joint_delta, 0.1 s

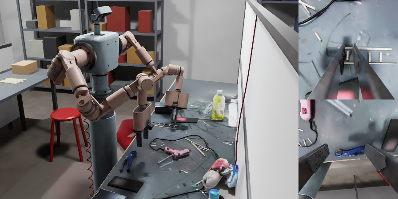R joints -39 57 57 -95 56 120 37, 432 -362 125, 0 1 -100, -1 -100 -1, 81. L joints -127 -87 144 -86 -47 83 32, 469 86 53, 0 -46 -89, -100 -1 1, 15. Camera 950 -1675 861, -32 88 -34, 94 34 0

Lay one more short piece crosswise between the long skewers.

R500500500500500500500501 L458517495440484574429540
